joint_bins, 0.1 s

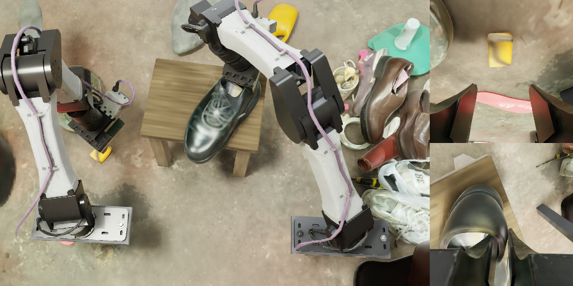R joints 38 134 110 -79 24 64, 329 -78 330, 10 -45 -89, -42 -83 37, 13. L joints 10 138 48 0 6 48, 250 334 103, 3 -10 -99, -61 -79 6, 67. Camera -115 -15 1292, 30 2 -95, 5 -100 0

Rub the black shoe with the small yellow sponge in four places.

128 128 128 128 128 128 0 127 131 129 130 126 127 195
